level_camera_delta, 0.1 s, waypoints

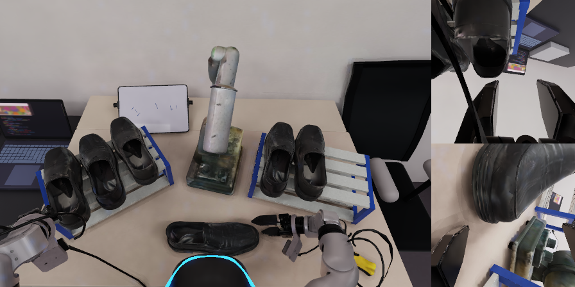R 156 781 279, -87 47 11, -47 -88 3, 86. L -385 573 228, -44 68 59, -82 -5 -56, 35. Camera 837, 2 79 61, 100 -2 0

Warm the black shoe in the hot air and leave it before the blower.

R510506497498500491501 L500499500500500501500
